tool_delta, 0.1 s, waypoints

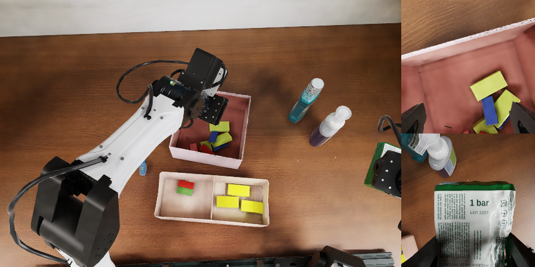R 349 519 134, 18 89 43, 92 0 -39, 49. L 11 658 344, 22 88 41, 89 -2 -45, 70. Camera 794, -1 93 37, 100 1 0

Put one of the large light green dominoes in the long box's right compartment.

R500500501499500500487 L481505529513498480501
